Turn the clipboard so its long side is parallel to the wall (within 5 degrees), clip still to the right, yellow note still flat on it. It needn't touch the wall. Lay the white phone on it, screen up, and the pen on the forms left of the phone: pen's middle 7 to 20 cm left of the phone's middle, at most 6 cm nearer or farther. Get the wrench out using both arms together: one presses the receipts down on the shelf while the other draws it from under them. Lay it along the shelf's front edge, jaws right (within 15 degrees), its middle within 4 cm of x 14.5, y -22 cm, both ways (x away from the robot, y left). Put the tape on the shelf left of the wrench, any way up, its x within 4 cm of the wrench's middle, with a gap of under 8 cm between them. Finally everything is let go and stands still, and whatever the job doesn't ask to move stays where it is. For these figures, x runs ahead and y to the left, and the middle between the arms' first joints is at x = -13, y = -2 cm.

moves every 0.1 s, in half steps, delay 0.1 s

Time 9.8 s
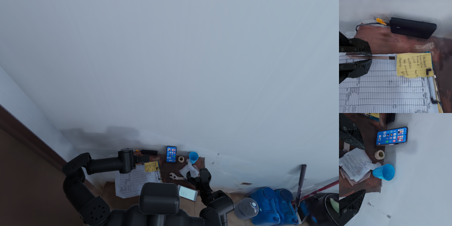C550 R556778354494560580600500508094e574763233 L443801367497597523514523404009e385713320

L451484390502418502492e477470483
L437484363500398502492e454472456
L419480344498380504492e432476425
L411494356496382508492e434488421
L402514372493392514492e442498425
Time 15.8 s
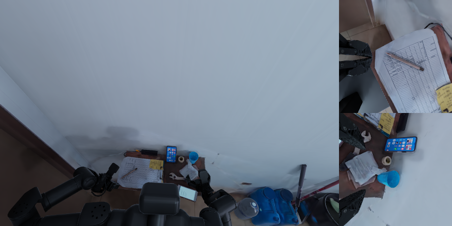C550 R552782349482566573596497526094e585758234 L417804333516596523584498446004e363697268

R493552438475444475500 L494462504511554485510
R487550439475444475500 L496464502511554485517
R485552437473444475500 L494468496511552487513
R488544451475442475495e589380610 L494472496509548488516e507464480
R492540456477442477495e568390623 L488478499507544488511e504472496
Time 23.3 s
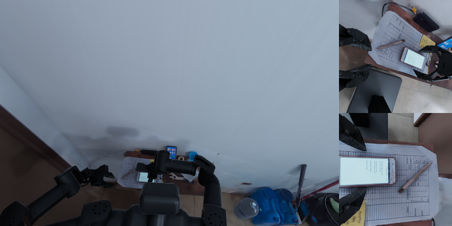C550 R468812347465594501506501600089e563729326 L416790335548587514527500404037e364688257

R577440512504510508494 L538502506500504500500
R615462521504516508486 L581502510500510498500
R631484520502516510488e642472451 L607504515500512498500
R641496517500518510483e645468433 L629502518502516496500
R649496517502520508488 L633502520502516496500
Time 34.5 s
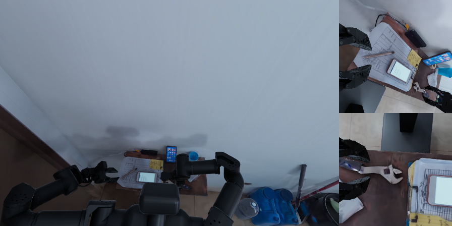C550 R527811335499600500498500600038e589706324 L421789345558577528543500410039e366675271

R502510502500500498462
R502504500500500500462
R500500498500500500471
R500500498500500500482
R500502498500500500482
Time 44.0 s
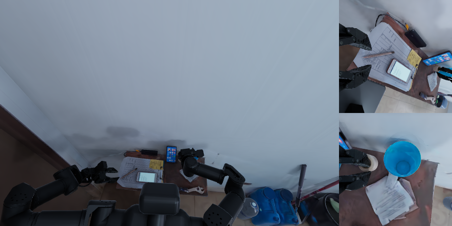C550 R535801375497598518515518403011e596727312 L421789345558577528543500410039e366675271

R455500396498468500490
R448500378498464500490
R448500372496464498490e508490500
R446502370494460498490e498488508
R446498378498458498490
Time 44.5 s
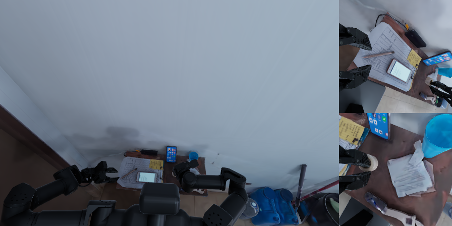C550 R522802346494599513543515411011e599727309 L421789345558577528543500410039e366675271

R460524408498472500490
R471550433498486500490
R486548465e482518505
R493536480e490508504
R500514500500500500514
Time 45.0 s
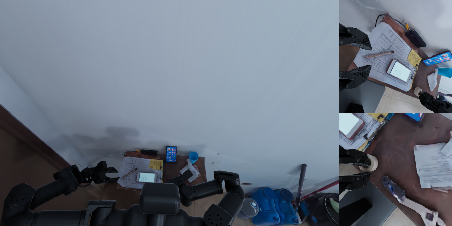C550 R515809328492599511558514420011e595729311 L421789345558577528543500410039e366675271

R500506500500500500510
R500502500500500500508
hold
hold
hold
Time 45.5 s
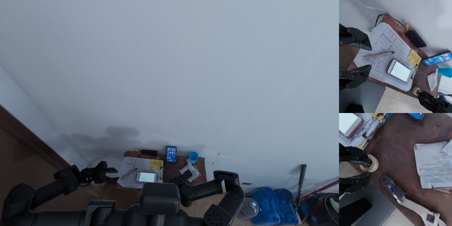C550 R515810328492599511558514420019e595729311 L421789345558577528543500410039e366675271

R502478498
R504454496
R516420495502500500518
R530398495502500500518
R530414499502500502526
R528440503504500502518
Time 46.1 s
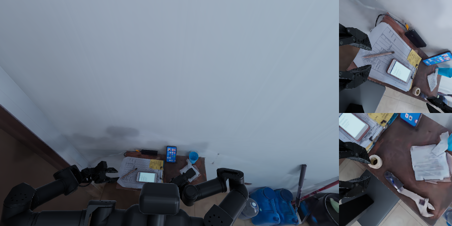C550 R519795326492599510558513420035e599722312 L421789345558577528543500410039e366675271

R516470501502500500511e516466499
R506488502e502478506
R500494504
hold
hold
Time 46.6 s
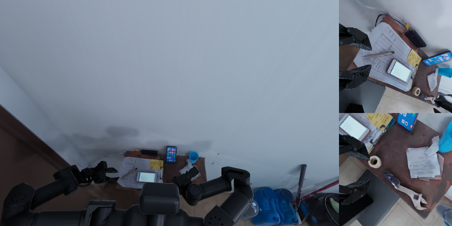C550 R522790326492599511558514420049e603716311 L421789345558577528543500410039e366675271

hold
hold
hold
hold
hold
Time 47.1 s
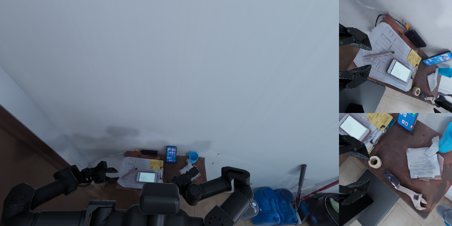C550 R522789326492599511558514420049e602716311 L421789345558577528543500410039e366675271

hold
hold
hold
hold
hold
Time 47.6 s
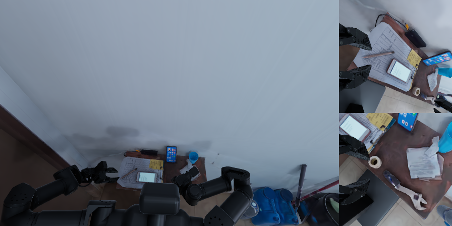C550 R522789326492599511558514420049e602716311 L421789345558577528543500410039e366675271

done
